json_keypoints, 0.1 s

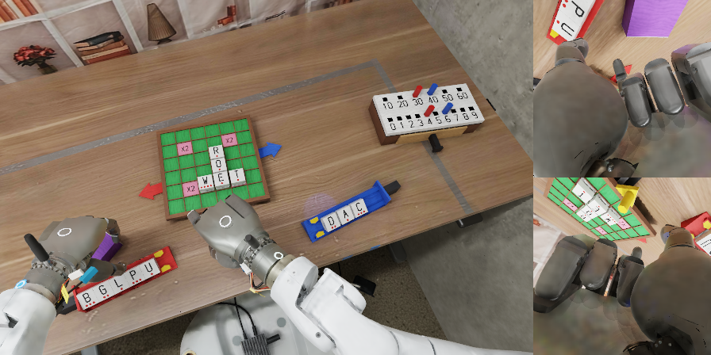R 400 39 129, 34 6 -94, -93 -11 -35, 35, tips -64 -141 231, -61 -186 232, -30 -138 133, -6 -138 135, 8 -150 123. L 432 216 104, -1 0 -100, 100 4 -1, 40, tips -68 140 221, -67 191 222, -35 150 122, -17 156 123, 5 158 114. Camera 173 11 783, 41 -15 -90, -35 -94 0
{"right": {"points": [358.5, 31.5, 241.4, 425.3, 41.6, 138.5, 373.9, 35.5, 119.3], "thumb": [-64.0, -141.1, 231.0], "index": [-60.8, -186.3, 231.7], "middle": [-29.9, -138.2, 133.4], "ring": [-6.2, -138.3, 134.7], "little": [7.8, -149.8, 123.4]}, "left": {"points": [433.1, 215.1, 224.3, 462.1, 216.9, 104.1, 402.5, 214.5, 104.5], "thumb": [-67.5, 140.4, 221.4], "index": [-67.4, 191.2, 222.4], "middle": [-35.1, 150.2, 122.3], "ring": [-16.6, 155.7, 122.7], "little": [4.8, 158.2, 113.9]}}

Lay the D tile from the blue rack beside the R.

{"right": {"points": [361.4, -3.4, 243.0, 426.0, 5.4, 138.7, 375.2, -0.2, 120.8]}, "left": {"points": [442.8, 177.9, 233.9, 472.9, 178.1, 113.7, 411.1, 177.1, 114.1], "thumb": [-67.3, 140.8, 221.3], "index": [-67.2, 190.7, 222.4], "little": [4.8, 158.3, 113.9]}}
